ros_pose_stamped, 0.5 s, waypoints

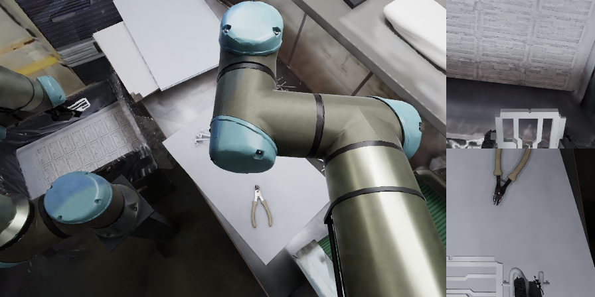R 340 147 236, 0 -1 -100, -93 38 0, 4. L 106 684 25, 50 -6 -86, 11 99 -1, 46. Camera 142 3 760, 28 27 -92, 70 -71 1
right_pose: {position: {x: 0.3397, y: 0.1469, z: 0.2361}, orientation: {x: 0.559, y: -0.829, z: 0.002, w: 0.003}}
right_gripper: {position: 0.0043}
left_pose: {position: {x: 0.1065, y: 0.6840, z: 0.0246}, orientation: {x: 0.054, y: 0.964, z: -0.018, w: 0.259}}
left_gripper: {position: 0.0464}

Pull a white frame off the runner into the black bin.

right_pose: {position: {x: 0.3398, y: 0.1467, z: 0.2370}, orientation: {x: 0.916, y: -0.402, z: -0.001, w: 0.002}}
right_gripper: {position: 0.0000}
left_pose: {position: {x: 0.1065, y: 0.6840, z: 0.0246}, orientation: {x: 0.053, y: 0.964, z: -0.018, w: 0.260}}
left_gripper: {position: 0.0063}
